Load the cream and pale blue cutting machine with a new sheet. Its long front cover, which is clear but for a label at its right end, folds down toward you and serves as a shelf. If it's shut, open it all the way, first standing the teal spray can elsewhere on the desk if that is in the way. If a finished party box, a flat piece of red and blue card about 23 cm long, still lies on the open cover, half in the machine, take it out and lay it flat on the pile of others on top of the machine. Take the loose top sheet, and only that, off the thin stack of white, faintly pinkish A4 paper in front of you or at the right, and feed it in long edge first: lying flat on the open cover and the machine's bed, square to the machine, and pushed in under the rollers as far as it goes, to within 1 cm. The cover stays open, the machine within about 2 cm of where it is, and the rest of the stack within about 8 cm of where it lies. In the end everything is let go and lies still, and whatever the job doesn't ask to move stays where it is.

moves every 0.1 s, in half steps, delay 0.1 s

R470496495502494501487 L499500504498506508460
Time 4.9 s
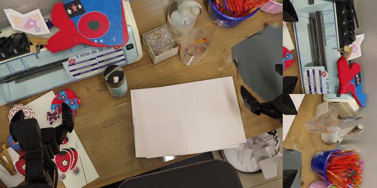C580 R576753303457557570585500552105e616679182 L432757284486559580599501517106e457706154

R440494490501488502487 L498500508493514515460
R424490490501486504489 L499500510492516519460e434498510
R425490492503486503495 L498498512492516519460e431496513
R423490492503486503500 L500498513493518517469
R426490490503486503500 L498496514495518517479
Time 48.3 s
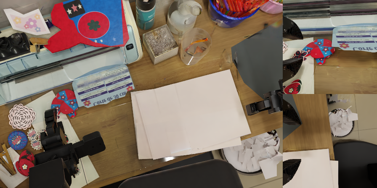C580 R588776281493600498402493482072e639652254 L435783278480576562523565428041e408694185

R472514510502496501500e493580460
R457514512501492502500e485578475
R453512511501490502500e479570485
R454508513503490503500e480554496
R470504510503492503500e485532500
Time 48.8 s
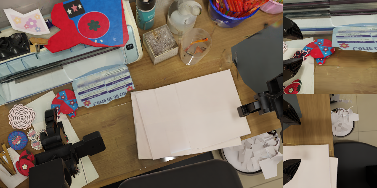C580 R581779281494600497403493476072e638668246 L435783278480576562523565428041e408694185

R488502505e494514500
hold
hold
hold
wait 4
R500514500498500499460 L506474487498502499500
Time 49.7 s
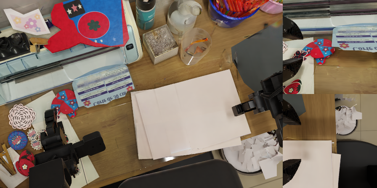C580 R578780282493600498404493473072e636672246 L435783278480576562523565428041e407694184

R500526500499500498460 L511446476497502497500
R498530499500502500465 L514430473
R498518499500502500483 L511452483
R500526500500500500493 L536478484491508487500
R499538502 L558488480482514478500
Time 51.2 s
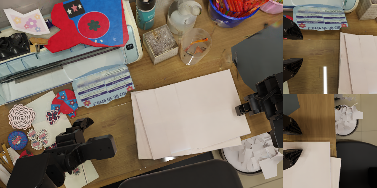C580 R578790283494600498404493473028e633680245 L466772266525590535524529407041e401686186

L538500499490508484500
L559502491482514478500
L540500499488508484500
L537500503490508484500
L557504490484512478500
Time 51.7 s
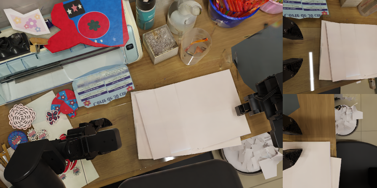C580 R578790283494600498404493473028e633680245 L478772264542588521519514403041e402689190

L541502496488508484500
L536514498493504489500
L550526494493506489500
L562530487491508487500
L536522492494504492500
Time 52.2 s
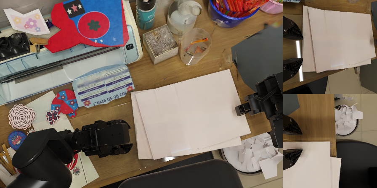C580 R578790282494600498404493473028e633680245 L491776262555583509513502401041e407694194

L523524494
L523528494
L526528491
L519522491
L514518494
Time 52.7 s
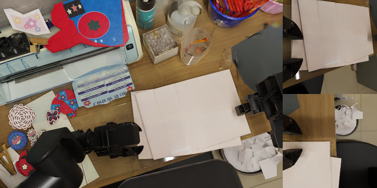C580 R578790282494600498404493473028e633680245 L498781261557582507512500401041e412699195

L514516494
L512514495
L509512497
L507512496
L507512496
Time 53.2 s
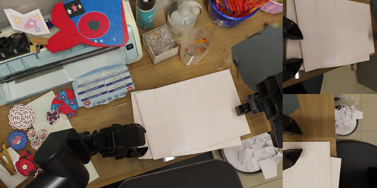C580 R578790283494600498404493473028e633680245 L501784260557582507512500401041e414701196

L507510496
L505506497
L501504498
hold
hold
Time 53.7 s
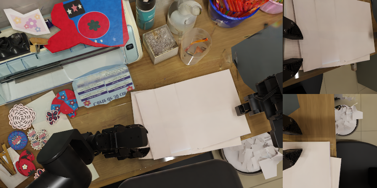C580 R578790283494600498404493473028e633680245 L502786260558582507512500401041e415701196

hold
L498508499
L496514499
L498510499
L498510499
L500512500
L498512499
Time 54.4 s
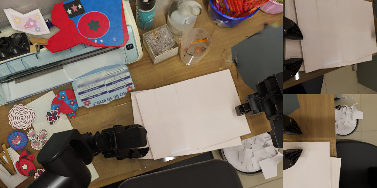C580 R578790283494600498404493473028e633680245 L502788260557582507512500401041e415702196

L501510498
L500510500
L501512498
L498510499
L498510499
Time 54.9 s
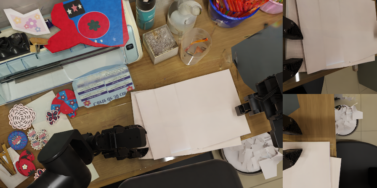C580 R578790283494600498404493473028e633680245 L501791260557582507512500401041e416702196

L500508500
L500508500
L500500500
L500500500
hold
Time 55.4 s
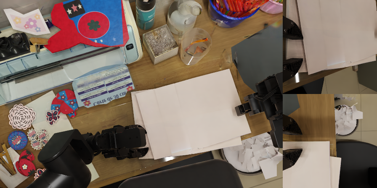C580 R578790282494600498404493473028e633680245 L502792260558581507512500401041e417703196

hold
hold
L500502500
hold
hold
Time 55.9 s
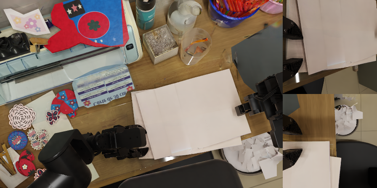C580 R578790282494600498404493473028e633680245 L502792260557582507512500401041e417703196

hold
hold
R500506500
R501512498501502498500
R499510498
R499510498
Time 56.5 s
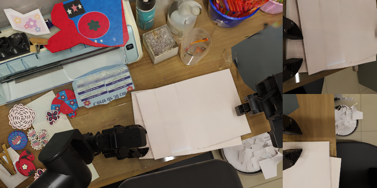C580 R578791282494600498404494474028e632681244 L502792260557582507512500401041e417703196

R500512500
R498512499
R498510499501500498500
R500510500
R499510498
